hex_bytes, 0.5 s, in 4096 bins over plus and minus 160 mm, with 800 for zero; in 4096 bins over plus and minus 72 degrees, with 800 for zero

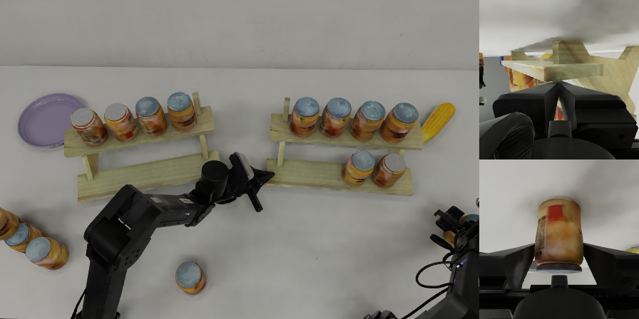R 547 832 244, 50 73 46, -68 0 74, 65. L 72 839 397, 88 26 40, -41 -1 91, 0. Camera 892, -1 88 47, 100 1 0

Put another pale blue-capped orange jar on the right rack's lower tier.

8FFA934277EB8007F07FC8017FC8008007FB803FFF
